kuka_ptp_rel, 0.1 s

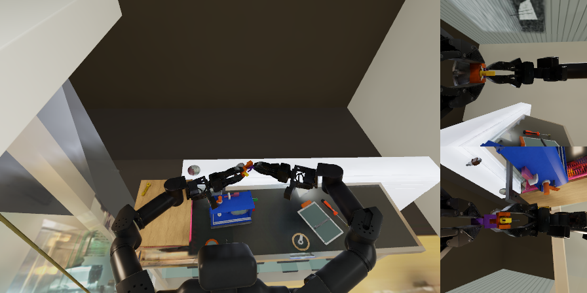R joints -104 -62 108 -69 6 -56 -4, 575 -192 327, 46 86 -20, 9 18 98, 14. L joints -71 33 -78 -79 -13 -29 10, 549 -118 314, 31 -94 14, -9 -18 -98, 38. Camera -85 24 1179, 68 -4 -73, -3 -100 2

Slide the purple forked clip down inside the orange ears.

R: PTP_REL {A1 -0.04, A2 -0.15, A3 -0.02, A4 -0.47, A5 -0.10, A6 0.28, A7 0.19}
R: GRIP(0.0)
L: GRIP(0.5)
